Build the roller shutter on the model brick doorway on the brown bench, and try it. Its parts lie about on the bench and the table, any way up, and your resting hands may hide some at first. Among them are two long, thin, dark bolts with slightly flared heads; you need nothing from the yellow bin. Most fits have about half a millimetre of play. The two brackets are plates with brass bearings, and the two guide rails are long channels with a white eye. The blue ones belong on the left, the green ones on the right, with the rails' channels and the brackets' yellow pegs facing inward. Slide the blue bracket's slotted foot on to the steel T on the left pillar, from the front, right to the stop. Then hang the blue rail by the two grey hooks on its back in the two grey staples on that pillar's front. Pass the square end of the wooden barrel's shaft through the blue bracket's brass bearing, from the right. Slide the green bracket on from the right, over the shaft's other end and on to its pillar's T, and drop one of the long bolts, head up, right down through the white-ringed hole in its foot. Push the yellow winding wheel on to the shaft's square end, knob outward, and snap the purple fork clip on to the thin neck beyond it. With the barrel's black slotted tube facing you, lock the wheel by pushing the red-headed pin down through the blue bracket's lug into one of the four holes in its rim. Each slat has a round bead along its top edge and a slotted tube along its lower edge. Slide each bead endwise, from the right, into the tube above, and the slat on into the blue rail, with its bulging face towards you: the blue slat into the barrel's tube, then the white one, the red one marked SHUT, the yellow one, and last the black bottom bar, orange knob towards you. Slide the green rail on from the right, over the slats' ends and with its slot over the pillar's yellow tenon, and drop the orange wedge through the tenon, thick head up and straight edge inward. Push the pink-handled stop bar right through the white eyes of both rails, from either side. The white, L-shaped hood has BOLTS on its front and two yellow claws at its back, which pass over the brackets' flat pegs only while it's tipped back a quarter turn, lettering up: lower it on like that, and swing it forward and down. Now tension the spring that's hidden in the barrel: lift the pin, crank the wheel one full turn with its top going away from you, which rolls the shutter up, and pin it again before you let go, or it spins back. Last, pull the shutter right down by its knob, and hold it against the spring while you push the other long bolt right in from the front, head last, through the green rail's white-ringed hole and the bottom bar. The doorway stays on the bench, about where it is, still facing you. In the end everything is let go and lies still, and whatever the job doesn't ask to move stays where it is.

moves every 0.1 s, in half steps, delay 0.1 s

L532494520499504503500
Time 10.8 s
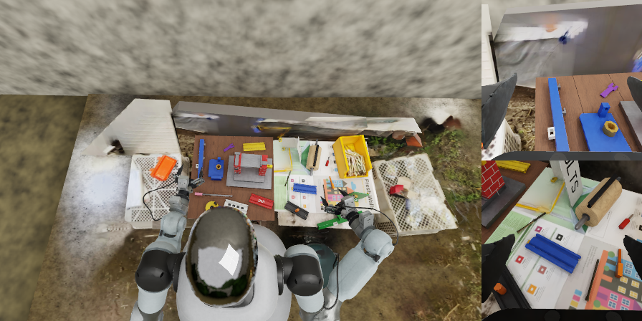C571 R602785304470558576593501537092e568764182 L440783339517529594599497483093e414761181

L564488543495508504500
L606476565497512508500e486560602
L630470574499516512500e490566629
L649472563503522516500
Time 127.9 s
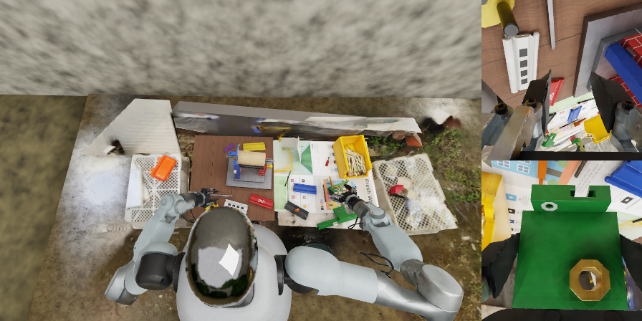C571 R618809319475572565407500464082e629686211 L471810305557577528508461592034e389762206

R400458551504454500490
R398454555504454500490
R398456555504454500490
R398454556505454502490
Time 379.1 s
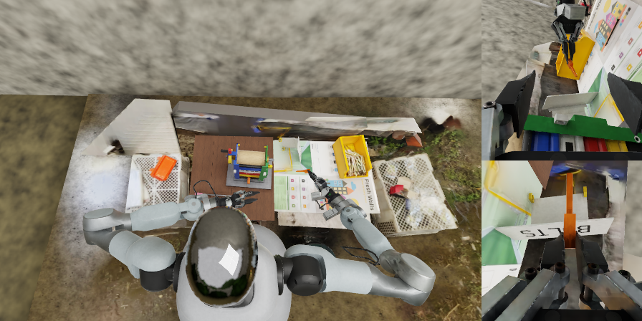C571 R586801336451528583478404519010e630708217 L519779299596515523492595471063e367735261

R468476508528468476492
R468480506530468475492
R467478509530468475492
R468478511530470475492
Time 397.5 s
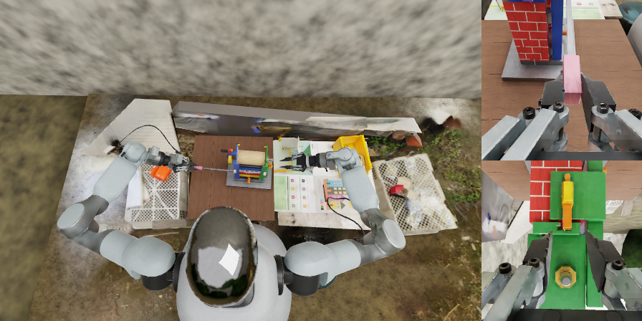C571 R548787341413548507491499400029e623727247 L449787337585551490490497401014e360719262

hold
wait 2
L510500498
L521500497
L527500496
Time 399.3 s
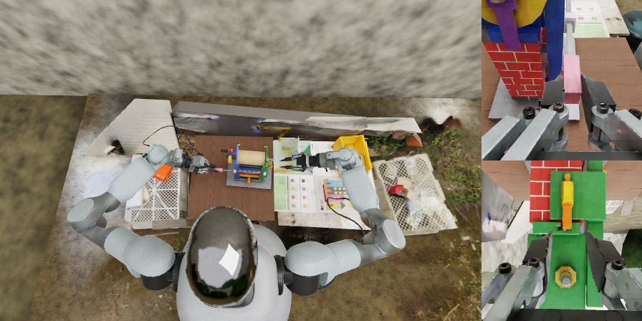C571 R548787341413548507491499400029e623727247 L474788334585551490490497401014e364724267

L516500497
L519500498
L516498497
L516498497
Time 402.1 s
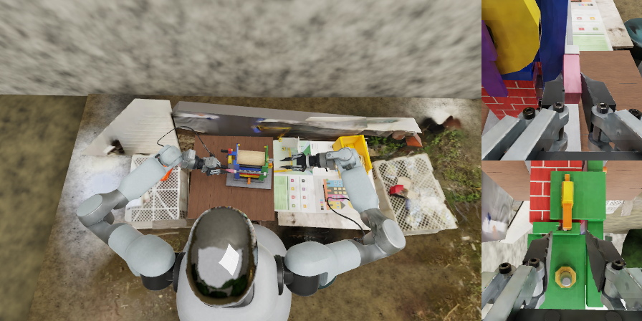C571 R548787341413548507491499400029e623727247 L488788333586551490490497401015e368728271

L500500500500500500519
L496500500500500500508
L496502500
L496502500
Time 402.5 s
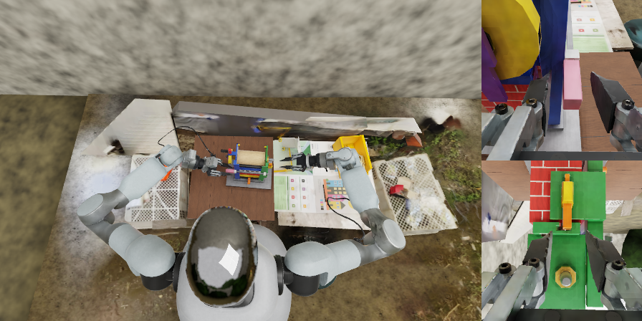C571 R548787341413548507491499400029e623727247 L489787333586550490490497401034e368729271

L496502500
L496502500
L489500501
L486496502
L478490504
L471484505
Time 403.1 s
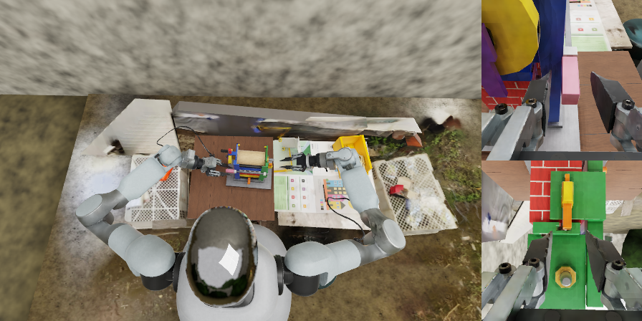C571 R548787341413548507491499400029e623727247 L488787333586551490490497401034e368728271

L449472509
L432460510
L454474510
L486492507
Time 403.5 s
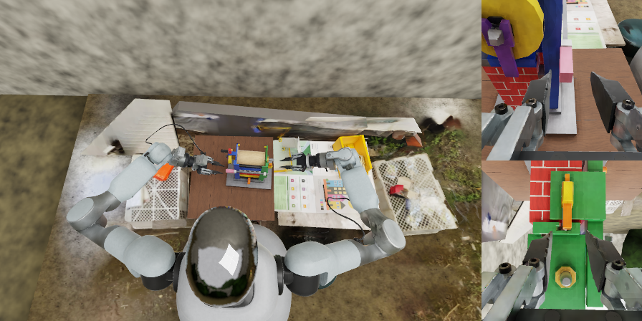C571 R548787341413548507491499400029e623727247 L477781334586550490490497401034e364723267

hold
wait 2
R501500502494508507491
R501500502488514517491
R506506499480522527493
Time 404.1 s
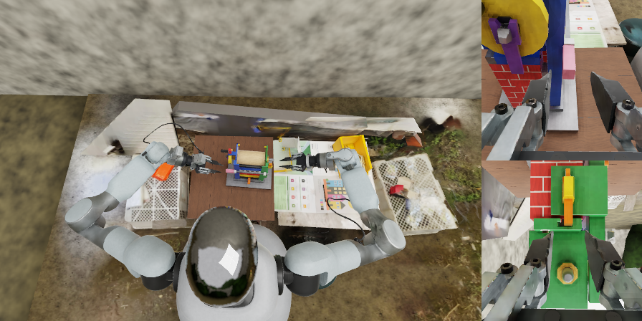C571 R547786341411545509488497401026e623727246 L477781334586551490490497401034e363723267

R507508501476526533500
R509514500474528534500
R508512503474528534500
R508512503474526534500
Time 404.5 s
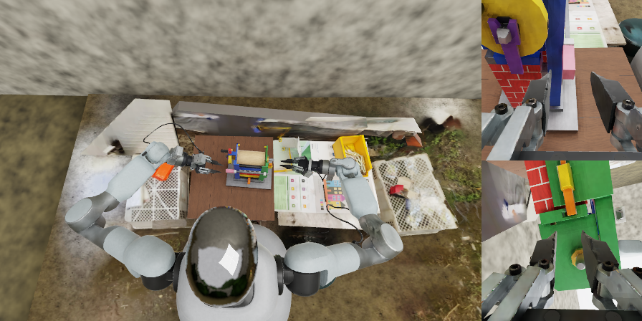C571 R548786341405524520474476407022e622731243 L477781334586551490490497401034e363723267

R508512503474526534500
R508512503474526534500
R510512502475526536500
R508514503475524536500
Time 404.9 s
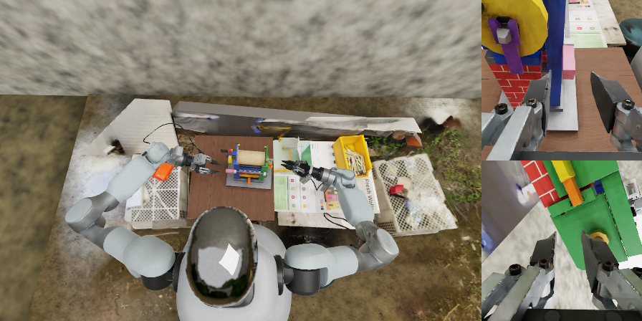C571 R550786343407504536467452419022e621736238 L477781334586551490490497401034e363723267

R510516502475524536500
R511512504475524536500
R510514502473524537500e488520475
R511514504476524538500
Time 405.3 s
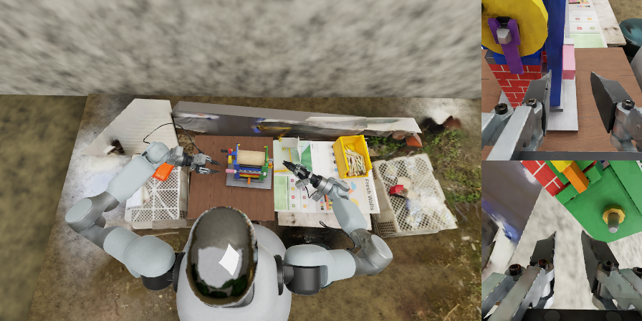C571 R553788344416487553470430435022e618741232 L477781334586551490490497401034e363723267

R506516499476522538500
R506516499474522539500
R508512503476522538500
R508512503477522540500
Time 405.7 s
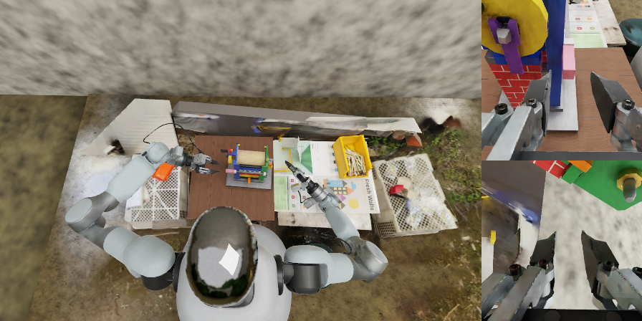C571 R557791345432477570482413454022e615745226 L477781334586551490490497401034e363723267

R510512502477522540500
R509514500477520540500
R510512502478520539500
R510512502479520541500
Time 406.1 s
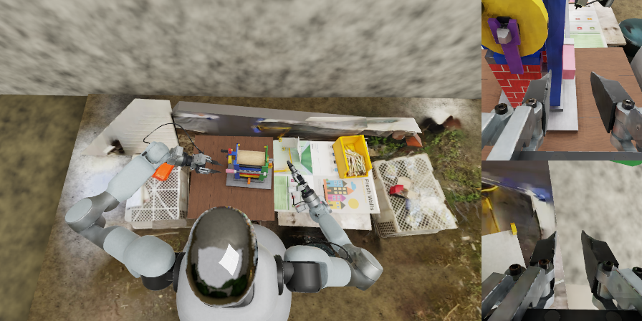C571 R560793347452473584502404471022e611749220 L477781334586551490490497401034e363723267

R510512502479520541500
R511514504477520541500
R512514503477520541500e470520459
R512512503480520542500e470520459
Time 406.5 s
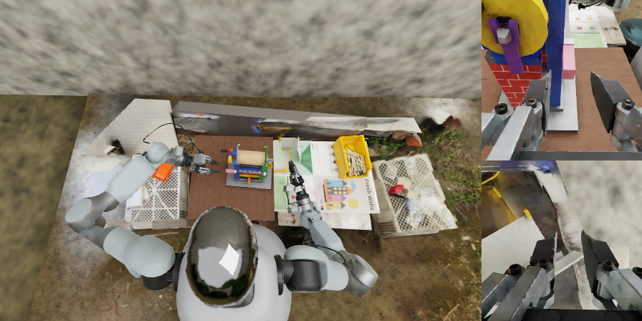C571 R564797348474477594527405484022e607753214 L477781334586551490490497401034e363723267

R516512501480520542500
R514512502482518542500
R515512504482518542500
R515514504480518542500
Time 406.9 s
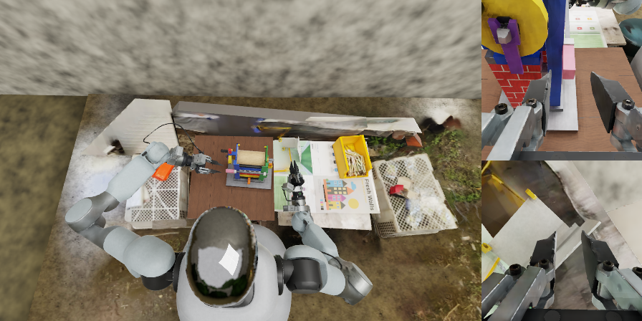C571 R568801348494487599553416492022e602756207 L477781334586551490490497401034e363723267

R515514504480520542500
R515514504483520543500e468516469
R514512502483518543500e466516470
R521514501483518543500
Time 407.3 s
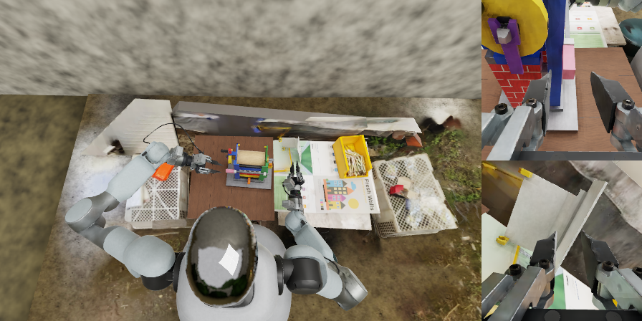C571 R572805349510503599576436494022e598758202 L477781334586551490490497401034e363723267

R521512503483518543500
R517512503485516538500
R514508502487514533500
R509506500491510524500
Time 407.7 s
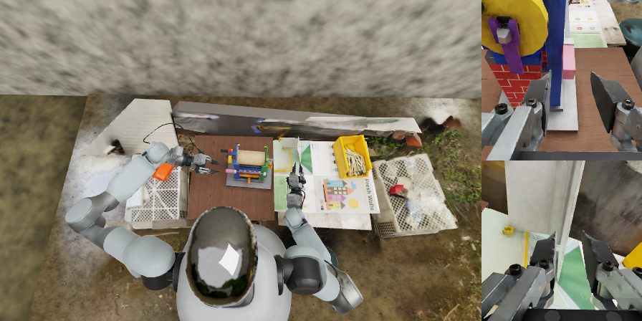C571 R576809349520520596591460490022e594760199 L477781334586551490490497401034e363723267

R507502501495508518500
R504504498496504511500
hold
hold
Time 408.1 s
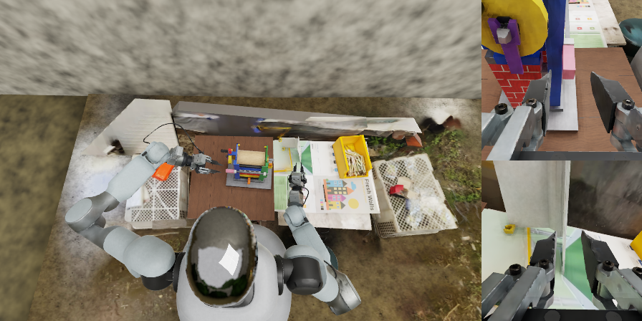C571 R577810349521526594594469487022e592760198 L477781334586551490490497401034e363723267

hold
hold
hold
R498502501
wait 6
R505506524
R510512544
R513512547
R511512537
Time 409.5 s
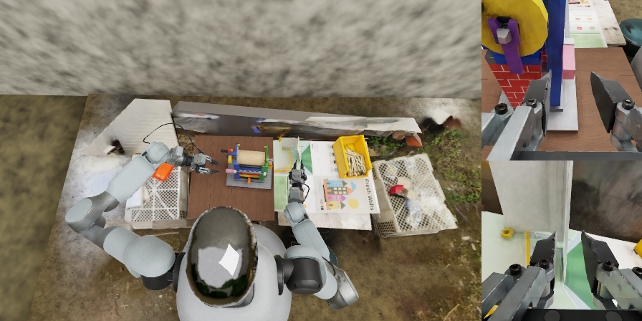C571 R578811355521526594594469487022e591763202 L477781334586551490490497401034e363723267

R507512530
R504506518
R503506512
R501506513
